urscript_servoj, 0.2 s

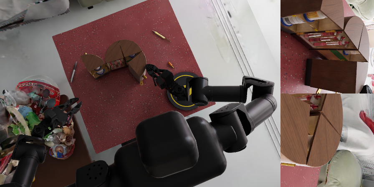R joints -11 -60 61 -129 -47 4 -39, 394 -108 205, 85 36 -39, 40 -92 1, 0. L joints -50 90 -92 -100 54 -26 -36, 358 293 223, 36 -81 -47, -92 -40 0, 17. Camera 138 42 1349, 12 -5 -99, -38 -92 0
servoj([-0.1997, -1.0537, 1.0677, -2.2508, -0.8244, 0.0721, -0.6845]) # right
rq_move(255) # right
servoj([-0.8657, 1.5788, -1.6080, -1.7530, 0.9421, -0.4485, -0.6327]) # left
rq_move(209) # left

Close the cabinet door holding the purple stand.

servoj([-0.2341, -0.9961, 1.0776, -2.2290, -0.8090, 0.1107, -0.6591]) # right
